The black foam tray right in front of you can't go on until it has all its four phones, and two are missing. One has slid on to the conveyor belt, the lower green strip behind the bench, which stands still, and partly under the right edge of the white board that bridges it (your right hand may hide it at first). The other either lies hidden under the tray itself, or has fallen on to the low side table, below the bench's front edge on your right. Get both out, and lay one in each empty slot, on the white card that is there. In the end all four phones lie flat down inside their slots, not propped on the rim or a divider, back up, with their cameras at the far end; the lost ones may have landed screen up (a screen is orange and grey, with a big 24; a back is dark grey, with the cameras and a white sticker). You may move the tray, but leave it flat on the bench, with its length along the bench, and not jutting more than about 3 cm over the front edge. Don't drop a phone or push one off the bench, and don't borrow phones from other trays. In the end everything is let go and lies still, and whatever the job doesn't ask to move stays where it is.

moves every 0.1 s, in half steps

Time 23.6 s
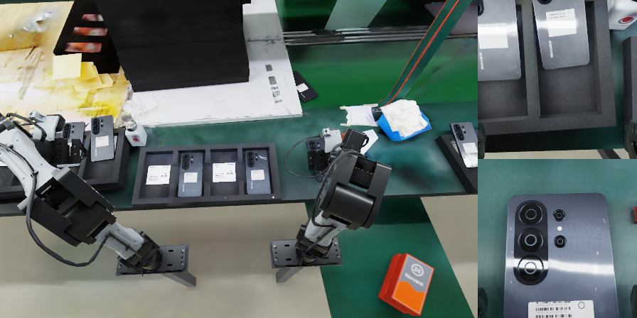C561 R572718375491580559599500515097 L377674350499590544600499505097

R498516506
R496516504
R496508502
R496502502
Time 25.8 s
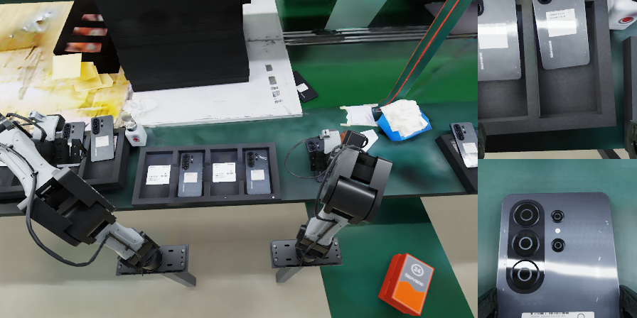C561 R571720375489579560599501517078 L377674350499590544600499505097

hold
hold
R498480498
R498460498
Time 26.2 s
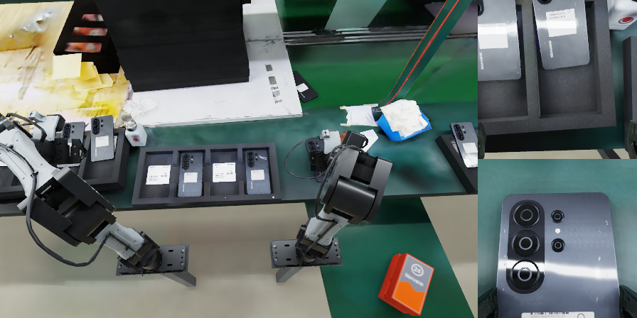C561 R571720375489579560599501517078 L377674350499590544600499505097

R492426497
R490394505
R475380514
R459382515506502497490
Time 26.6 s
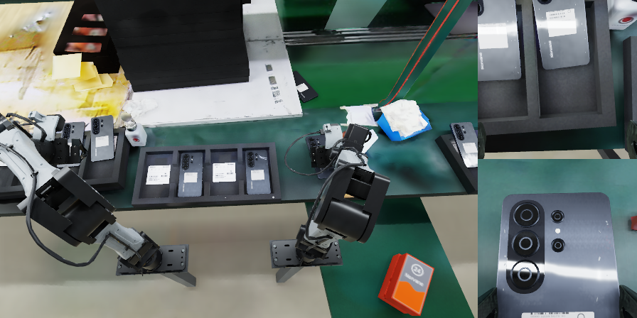C561 R568708374488580559598501518078 L377674350499590544600499505097

R434420502
R426450494498508500490
R426468494498510498490
R428476494500514498490
